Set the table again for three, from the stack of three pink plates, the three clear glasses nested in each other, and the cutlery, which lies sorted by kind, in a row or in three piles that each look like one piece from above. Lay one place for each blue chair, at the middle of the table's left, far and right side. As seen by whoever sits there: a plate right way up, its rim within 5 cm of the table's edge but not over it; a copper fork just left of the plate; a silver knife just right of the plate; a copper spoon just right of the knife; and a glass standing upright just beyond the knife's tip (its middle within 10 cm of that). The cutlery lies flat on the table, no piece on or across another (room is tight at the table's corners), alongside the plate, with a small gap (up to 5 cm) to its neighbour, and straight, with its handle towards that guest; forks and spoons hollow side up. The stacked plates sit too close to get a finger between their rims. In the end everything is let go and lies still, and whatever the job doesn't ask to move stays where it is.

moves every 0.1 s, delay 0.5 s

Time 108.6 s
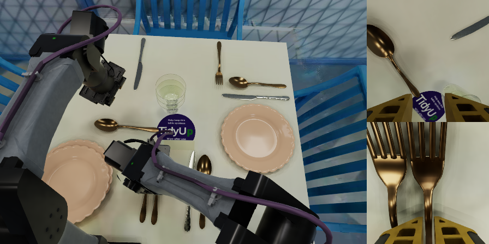C567 R481674273500600501600500492006 L451640329502597526548477585025

R579472498501438502496
R586486493500435500496
R583490493500432500496
R579488495501431503496
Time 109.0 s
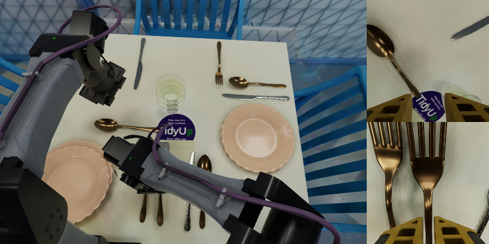C567 R485667273502600499600498506006 L451640329502597526548477585025

R577487497502429504496
R576490500503432503496
R575493501504434502496
R567504503505447500496
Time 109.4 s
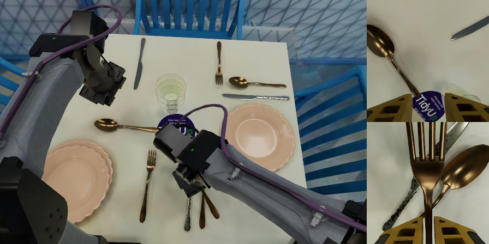C567 R512660273502600498583500555006 L451640329502597526548477585025

R557513505506458500496
R533523507507473500496
R514528512508485500496
R502525509506492500496
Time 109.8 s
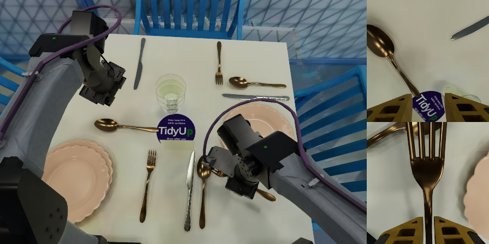C567 R538659274500600499541501591006 L451640329502597526548477585025

R500523504502496500496
R499512506
R499503508503499500496
R499497510505500500496
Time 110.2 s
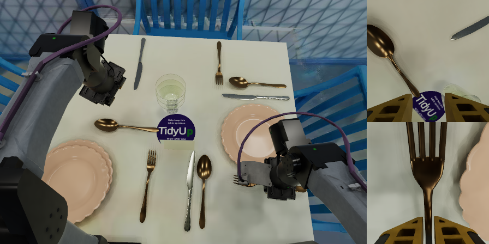C567 R557666272500600497511503599006 L451640329502597526548477585025

R499497510505500500496
R499497510504500500496
R499497509504500500496
R499497507503500500496
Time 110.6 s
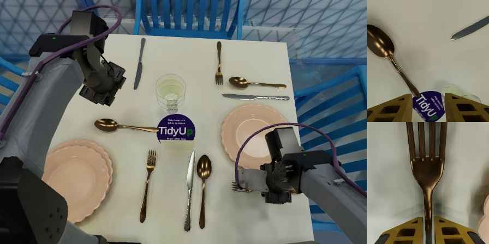C567 R557674270500600495506505600006 L451640329502597526548477585025

R500497505
R500497503
R500497503
R500497502
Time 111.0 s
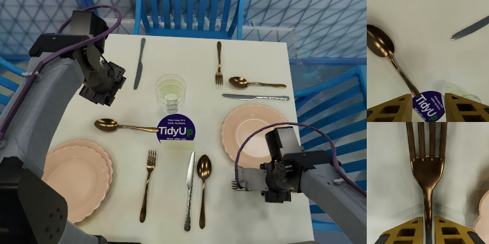C567 R557674271500600497506503600006 L451640329502597526548477585025

R500497503
R500497503
R500497502
R500497502
R500497502
R500498502
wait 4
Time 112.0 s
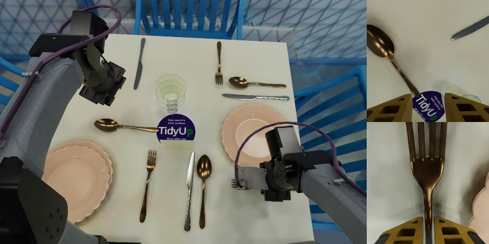C567 R557674272499600498506502600006 L451640329502597526548477585025

R500500499500500500514 L503501495500505501500
R500500499500500500511 L505502491499510501500
R501493493497500499512 L510506477498520503505
R501488487494500499500 L515510464496529504505
R502473486493500499511 L521511447496539506507
R503463486493501499509 L528505441499547506505
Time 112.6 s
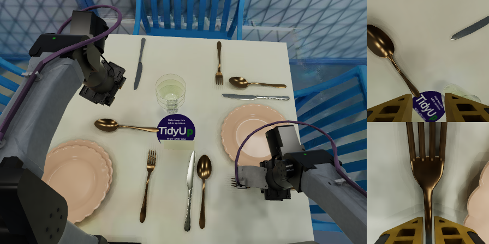C567 R557674273499600499506501600007 L451640329502597526548477585025

R511455489497507500510 L531504435500551507508
R519453489499512500506 L530506434501552507506
R534455488502521500500 L529510435501550508508
R542456489505526500500 L527512437501548508506
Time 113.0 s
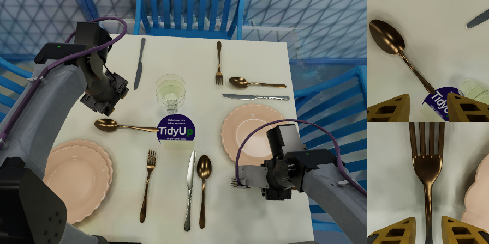C567 R557671273499600499506501600022 L453646321503598518561484578031

R543463490506526499500 L523510447503541507506
R538468493506523499500 L517509456504534507500
R526480495503516499500 L510505470505524505500
R518487497502511500500 L506503480505517503500
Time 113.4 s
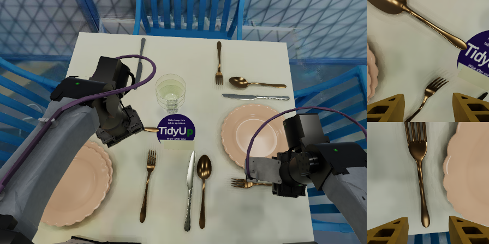C567 R561655275499600505514495599034 L462649300504599509591492541041

R508495497500505500500 L501501491505509502500
R504498497499503500500 L498500497505506502500
R501499498 L498499500505504502500
L498499500505504502500
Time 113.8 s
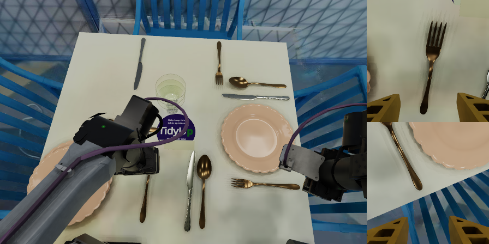C567 R575642274503599516541484590034 L471654282503600505600497501048

L498499500505503501500
L498499500505503501500
L498499500504503501500
L499499500503502501500
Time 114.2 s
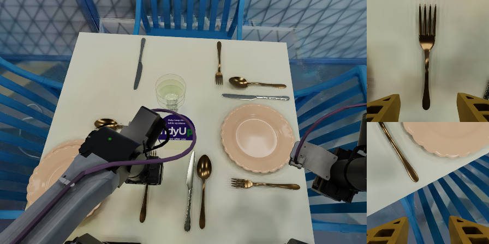C567 R578640274505598517546483587034 L473654278502600505600498493048

hold
hold
hold
hold
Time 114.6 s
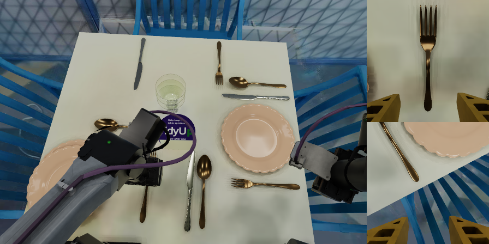C567 R578640274505599516546483587034 L472654278502600507600499491048

hold
L502506498496500499500
L504512496493501498500
L504528493485501499483
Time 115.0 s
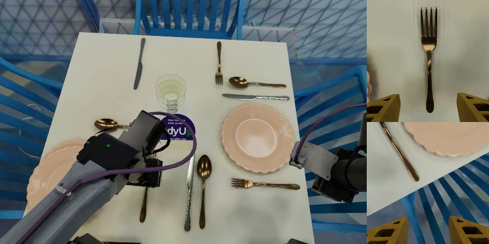C567 R578639274505599516547483587034 L472654278501600509599500490048

L504543490477501500483
L503550490476500501485
L502547492480498500493
L501535492487498499500
L500526492491497499500
L500516493493497498500
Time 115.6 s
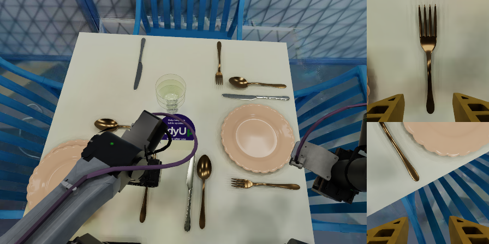C567 R578639274505599516547483586034 L472658278500600504599501488036

L500510495494497498500
L501507495494497498500
L500506494494497498500
L500506493493498499500
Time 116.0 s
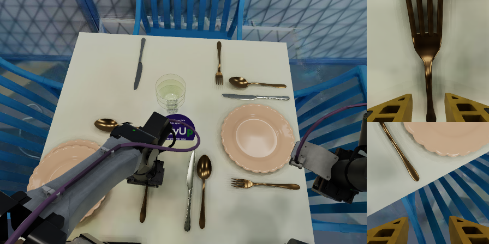C567 R578639274505599516547483586034 L472671276496599487599502487025

L499506492493498499500
L499505493494498499500
L500502495496499499500
L500500496
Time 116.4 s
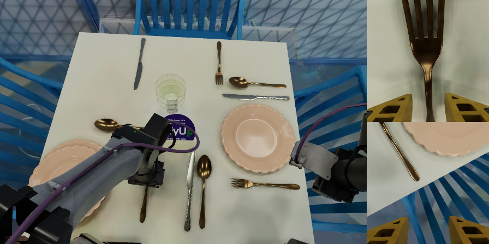C567 R578640274505599516547484586034 L472673276497599488599502487025

L499500496
L498500497
L498500497
L498500497
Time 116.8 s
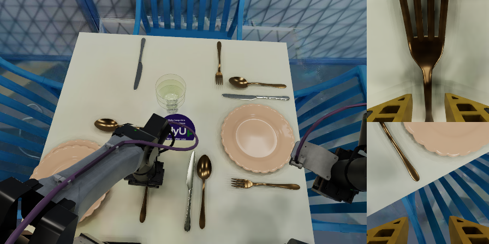C567 R578640274505599516547484586034 L472674275498599484599500489025

L498499497
L498500498
hold
hold
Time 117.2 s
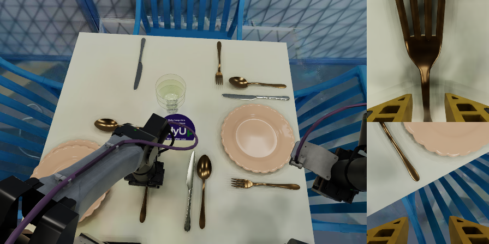C567 R578640274505599516547484587034 L473674275499599483599499489025

hold
hold
L500500500500499500475
L500500500500500500475
L500500500500500500493
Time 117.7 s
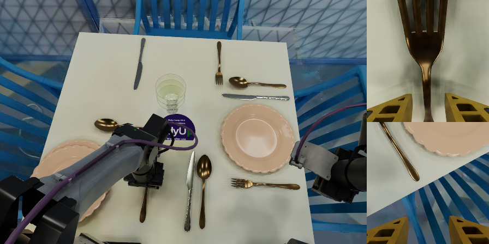C567 R578640274505599516547484586034 L472674274498598482599500489025

L500500500500500500495
hold
hold
L497491496498500502496
L495483492495501503496
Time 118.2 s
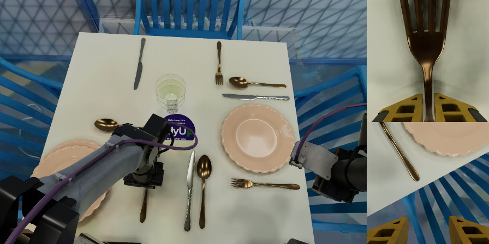C567 R578640274505599516547484586034 L472674274498598482599500489006

L493467497496505503496
L493452506499509501496
L480449523503520499496
L465451533505530498496
L447462543505539500496
L439471549505546502496
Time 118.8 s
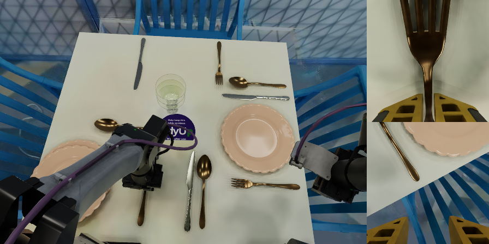C567 R578640274505599516547484586034 L471673272496597477599501489006

L440479557505550503496
L443487562503552504496
L449491568503552505496
L452491572504552504496
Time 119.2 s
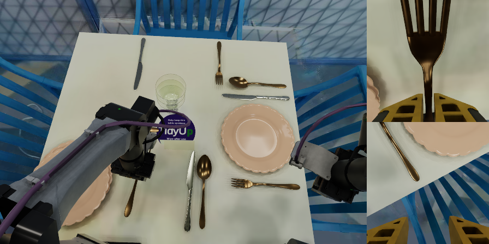C567 R578640274505599516547484586034 L465661279496597478597498474006

L457491577505551504496
L460492580506551503496
L467494584507549503496
L472496585507547503496
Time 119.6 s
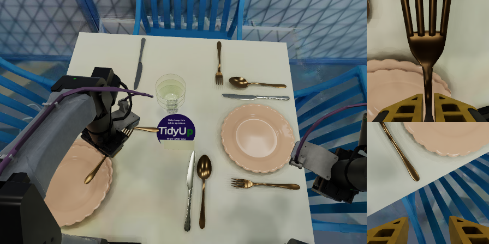C567 R578640274505599516547484586034 L447656296490598484579498439006

L480501585508542503496
L486506581508537503496
L491515569508528503496
L494521559509520503496
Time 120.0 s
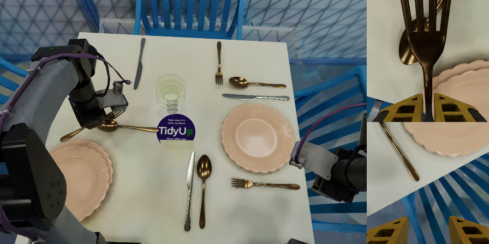C567 R578640274505599516547484586034 L434656317485598491544498410006

L494526541508511503496
L494527533509506502496
L494523523507502501496
L494522515505501501496
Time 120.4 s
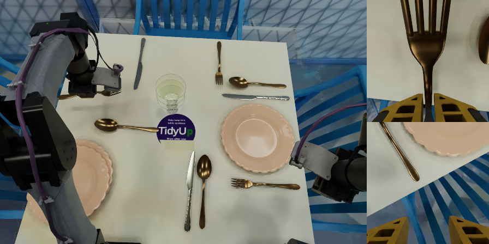C567 R578640274505599516547484586034 L427659342484599503507504400006

L496516511504500501496
L498511510504501501496
L499505513505501501496
L499502513505501501496
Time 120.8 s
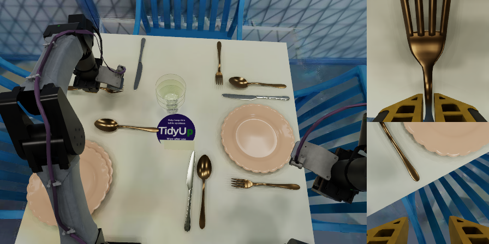C567 R578640274505599516547484586034 L426668350483598506494505400005

L499502512505500501496
L499502512505500501496
L499502510504500501496
L500502507
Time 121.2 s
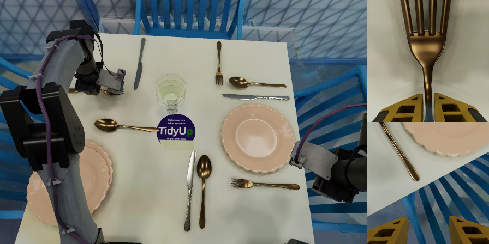C567 R578640274505599516547484586034 L425673350483598505494504400005

L500501504
L500500502
L501498502
L501498501
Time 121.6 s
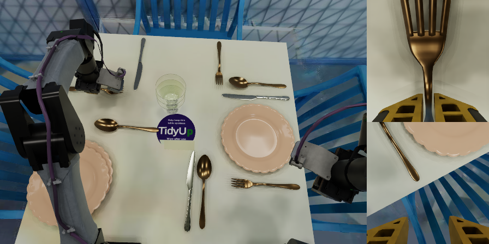C567 R578640274505599516547484586034 L425673352483598508494507400005

L501498501
L500498501
L500498500
L500498500
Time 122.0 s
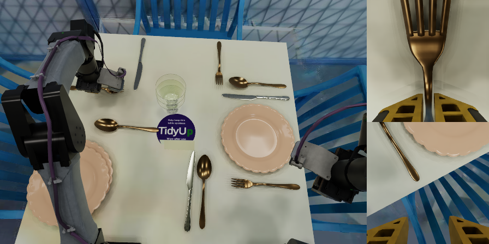C567 R578640274505599516547484586034 L425674353483598509494508401005

L500498500
hold
L500498500
L500498500500500500514
L500498500500500500511
L500498500500500500508
L500498500
L500498501
hold
L502491494497500499500
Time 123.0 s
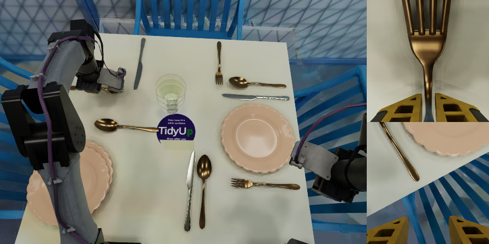C567 R578640274505599516547484586034 L425674353483598509494509401012

L503485486494500499500
L508470485494500497513
L513456486495501495513
L526449477497503484516
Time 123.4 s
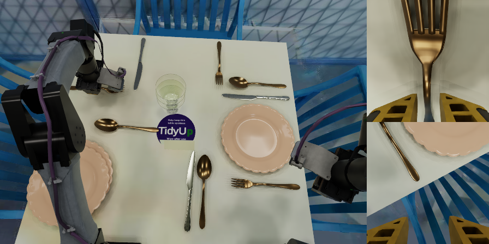C567 R578640274505599516547484586034 L424673353483598510494509401016

L539450465497504473510
L549460440494506462511
L553464426493507455507
L545472423492505457508
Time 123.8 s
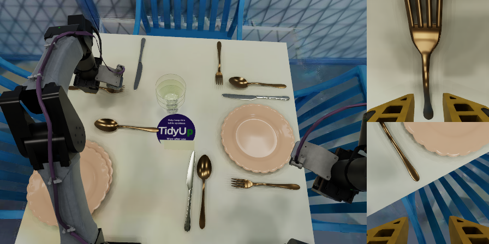C567 R578640274505599516547484586034 L425668353483598508494507400025

L538477429493503461500
L529484447494502471500
L522488460495501480500
L516487477498501487500
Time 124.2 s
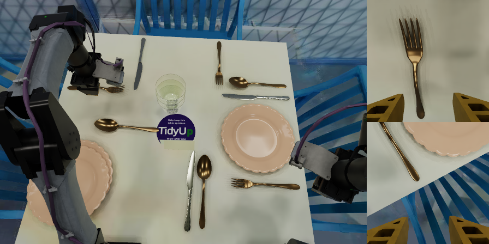C567 R578640274505599516547484586034 L434658343506600505492505400042

L512487483500501491500
L509486487500501494500
L508486488500500495500
L507486489500500495500
